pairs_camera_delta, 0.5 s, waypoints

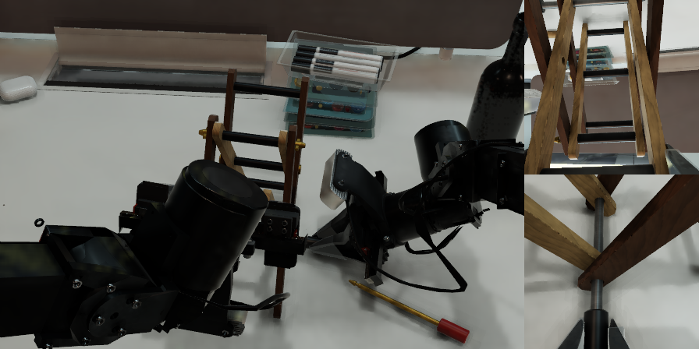R 75 85 781, -81 31 49, 19 -66 73, 16. L -31 30 622, 18 -26 95, -98 -14 14, 80. Camera 625, 0 -72 -69

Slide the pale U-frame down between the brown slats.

R: position x=-10 y=-2 z=+0 rotation rx=+0.2 ry=+0.0 rz=-0.2 grip=-16 | L: position x=+2 y=+1 z=-1 rotation rx=+0.0 ry=+0.2 rz=+0.1 grip=-41
